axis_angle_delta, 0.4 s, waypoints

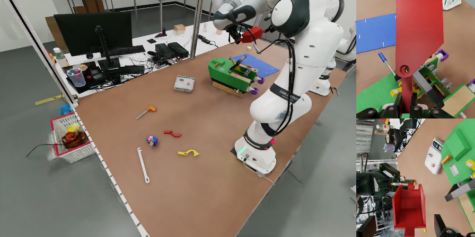R 411 -25 455, 35 81 -47, -19 -43 -88, 78. L 486 132 364, -25 -62 -74, -92 40 -2, 14. Camera -50 1170 752, 47 -48 -74, -66 -75 7

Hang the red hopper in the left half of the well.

right position: -0.1 -0.1 0.1; gripper: 7.8
left position: -0.2 0.1 0.4; rotation: 0.50 0.85 0.17 1.5; gripper: 0.0
